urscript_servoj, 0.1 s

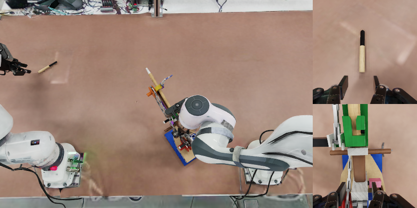R joints 21 -19 57 -147 22 134 30, 91 -111 171, -3 -2 -100, 52 -85 0, 47. L joints 8 25 30 -121 -57 130 131, 499 788 84, 30 -37 -88, -79 -62 -1, 45. Camera -85 18 1042, 34 0 -94, -1 -100 -1
servoj([0.3633, -0.3259, 0.9900, -2.5739, 0.3791, 2.3427, 0.5235]) # right
rq_move(114) # right
servoj([0.1309, 0.4292, 0.5170, -2.1162, -0.9983, 2.2630, 2.2779]) # left
rq_move(119) # left

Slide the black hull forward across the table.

servoj([0.3889, -0.3601, 0.9759, -2.6002, 0.4060, 2.3481, 0.5038]) # right
rq_move(116) # right
rq_move(120) # left
